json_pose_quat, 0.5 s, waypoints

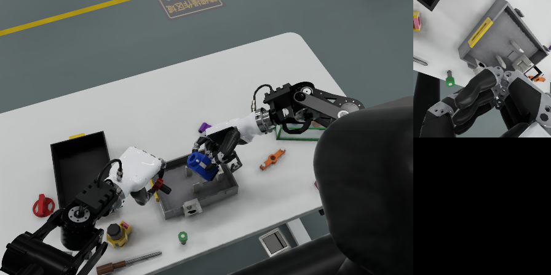R 401 3 184, -30 95 5, 83 29 -48, 40, tips -68 109 188, -75 172 205, -73 119 151, -92 124 140, -112 129 130. L 414 105 145, -13 -44 -89, 64 -72 26, 26, tips 49 114 185, 52 177 195, 53 126 143, 74 131 135, 94 134 126. Camera -26 173 968, 51 -22 -83, -39 -92 0
{"right": {"position": [0.401, 0.003, 0.184], "rotation": [0.673, -0.531, -0.438, -0.270], "gripper": 0.040, "thumb": [-0.068, 0.109, 0.188], "index": [-0.075, 0.172, 0.205], "middle": [-0.073, 0.119, 0.151], "ring": [-0.092, 0.124, 0.140], "little": [-0.112, 0.129, 0.130]}, "left": {"position": [0.414, 0.105, 0.145], "rotation": [0.191, 0.918, 0.319, -0.138], "gripper": 0.026, "thumb": [0.049, 0.114, 0.185], "index": [0.052, 0.177, 0.195], "middle": [0.053, 0.126, 0.143], "ring": [0.074, 0.131, 0.135], "little": [0.094, 0.134, 0.126]}}

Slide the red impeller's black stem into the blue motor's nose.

{"right": {"position": [0.408, -0.001, 0.185], "rotation": [0.715, -0.541, -0.359, -0.261], "gripper": 0.000}, "left": {"position": [0.435, 0.074, 0.196], "rotation": [0.192, 0.939, 0.272, -0.082], "gripper": 0.000}}
